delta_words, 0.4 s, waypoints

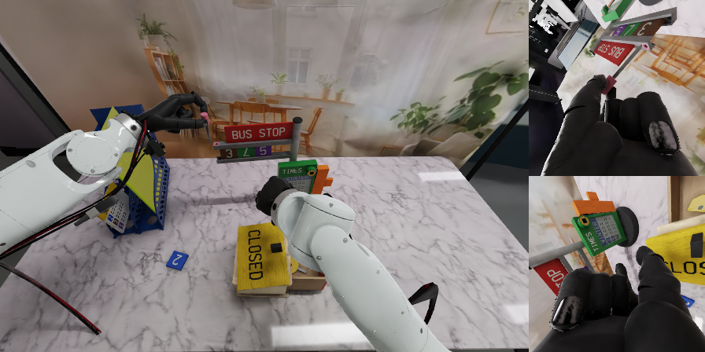R 41 476 344, 5 98 20, 49 16 -86, 38, tips 12 -113 201, 16 -163 199, -3 -121 122, 12 -123 89, 27 -118 103. L -142 309 485, 98 14 10, -10 0 100, 12, tips -6 127 212, -15 148 196, -22 118 121, -8 119 114, 8 117 107. Camera 704, 0 73 68, 100 0 0

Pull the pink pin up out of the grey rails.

R right 11 up 9 away 30 tipaway 5 ccw 8 tipright 5 open 4t501499500i500501500 L left 31 down 26 near 33 tipleft 7 close 12t500501500m500500500
